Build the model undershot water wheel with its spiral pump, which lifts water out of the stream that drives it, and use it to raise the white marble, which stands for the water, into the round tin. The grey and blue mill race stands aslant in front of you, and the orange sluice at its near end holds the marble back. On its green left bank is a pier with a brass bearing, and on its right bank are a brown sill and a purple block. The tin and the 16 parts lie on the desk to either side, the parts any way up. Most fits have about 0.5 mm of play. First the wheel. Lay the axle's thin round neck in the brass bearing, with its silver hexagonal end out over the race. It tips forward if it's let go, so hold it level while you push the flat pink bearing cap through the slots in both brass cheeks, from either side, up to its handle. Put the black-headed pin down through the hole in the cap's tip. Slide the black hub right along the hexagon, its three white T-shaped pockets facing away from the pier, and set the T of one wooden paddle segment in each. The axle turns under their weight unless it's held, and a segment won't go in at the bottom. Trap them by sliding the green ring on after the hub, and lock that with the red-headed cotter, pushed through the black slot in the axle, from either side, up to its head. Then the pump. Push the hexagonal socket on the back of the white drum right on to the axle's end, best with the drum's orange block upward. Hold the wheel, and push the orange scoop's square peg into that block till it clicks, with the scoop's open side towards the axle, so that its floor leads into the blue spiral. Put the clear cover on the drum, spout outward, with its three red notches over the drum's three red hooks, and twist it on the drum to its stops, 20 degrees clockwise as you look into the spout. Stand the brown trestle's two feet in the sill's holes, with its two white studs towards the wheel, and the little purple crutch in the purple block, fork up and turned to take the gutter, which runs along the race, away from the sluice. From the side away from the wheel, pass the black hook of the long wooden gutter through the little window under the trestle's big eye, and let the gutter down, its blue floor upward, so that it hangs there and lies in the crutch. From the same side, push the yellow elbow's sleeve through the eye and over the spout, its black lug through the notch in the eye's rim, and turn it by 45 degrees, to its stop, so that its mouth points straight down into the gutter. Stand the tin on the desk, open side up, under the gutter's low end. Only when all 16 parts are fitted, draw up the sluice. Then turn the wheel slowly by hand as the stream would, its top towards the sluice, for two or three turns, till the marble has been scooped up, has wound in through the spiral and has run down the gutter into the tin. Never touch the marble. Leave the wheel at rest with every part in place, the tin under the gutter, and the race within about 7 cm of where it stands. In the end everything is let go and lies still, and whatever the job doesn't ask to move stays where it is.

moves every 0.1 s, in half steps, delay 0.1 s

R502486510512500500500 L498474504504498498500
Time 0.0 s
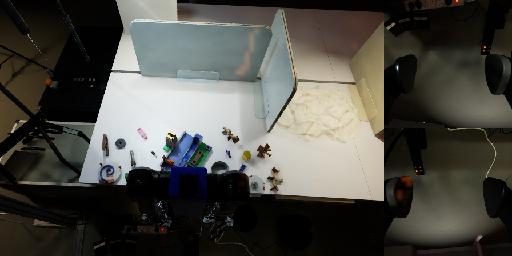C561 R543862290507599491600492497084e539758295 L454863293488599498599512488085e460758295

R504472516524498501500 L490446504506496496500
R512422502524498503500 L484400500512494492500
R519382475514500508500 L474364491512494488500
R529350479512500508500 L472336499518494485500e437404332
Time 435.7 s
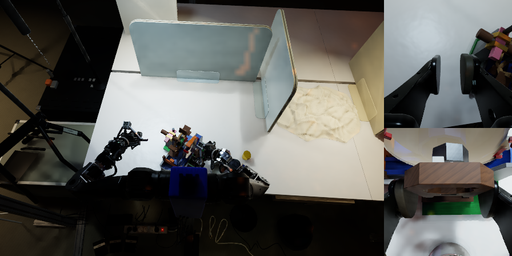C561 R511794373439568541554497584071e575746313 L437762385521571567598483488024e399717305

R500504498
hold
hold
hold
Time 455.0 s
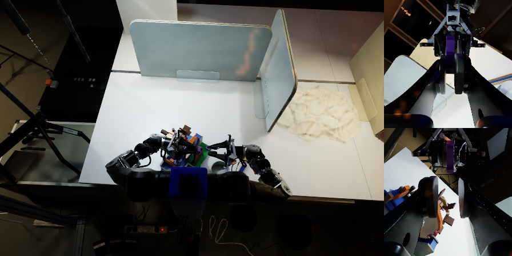C561 R523744355400495505507423564024e591733303 L510741355596486476495576435010e424739330

hold
hold
hold
hold
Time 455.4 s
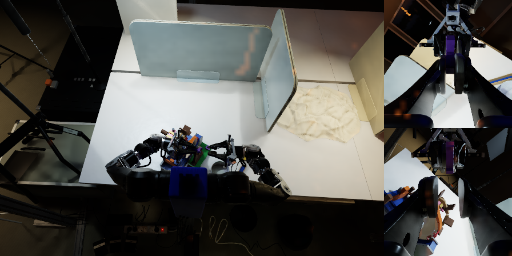C561 R523744355400494504507423564024e590734303 L510741355596486476495576435010e424739330

R486496500500500498500
R472492501498502496500
R466492499
R468492497
R472496499
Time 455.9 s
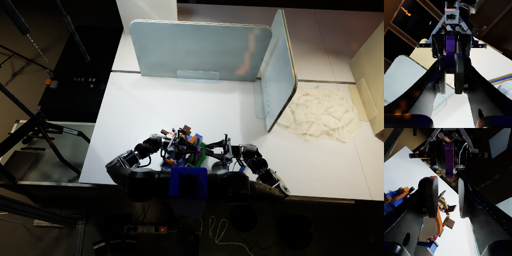C561 R518744356400497506506424565024e589735304 L510741355596486476495576435010e424739330

R472496499
R482496501502498500476e500498512
R490496498502498500476e506492510
R498498498502500500488
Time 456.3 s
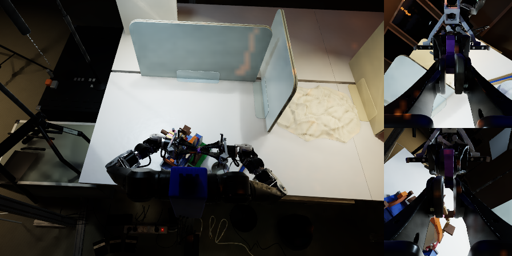C561 R514743356400496505507424565009e588736305 L510741355596486476495575435010e423739330

R500498498500500500491
R500498498500500500491
R500500496500500500491
R500500496
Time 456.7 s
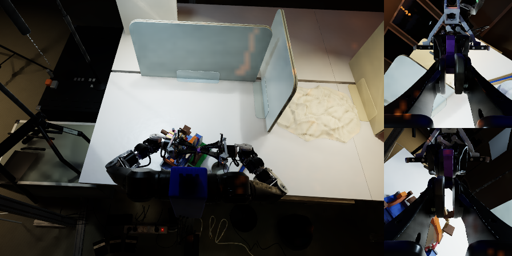C561 R514743356400496505507424564009e588736305 L510741355596485476495576435010e423739330

R500498498
hold
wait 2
L500500502500500500514
R500498500 L500500502500498500513
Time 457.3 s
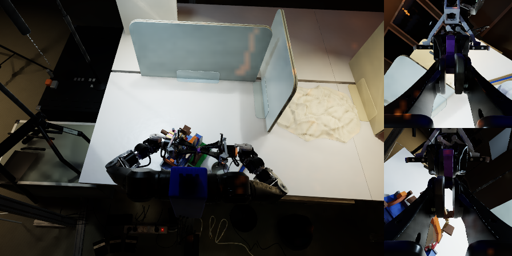C561 R514743356400496506506423564009e588736305 L510741355596485476495576435011e423739330

R500500502 L476504509500498500510
L450506512
L431512520492490502500
L425514526484480504500
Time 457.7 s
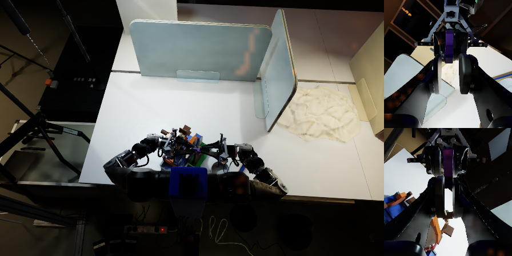C561 R514742356400496505507423564009e589736305 L505742356596485477496575434021e421738329

Re506492506 L427518526470468505500
Re508490506 L431522524460460507500
R508518512492508488491 L433528522454456509500
R513530522481518483491 L433526518454456507500
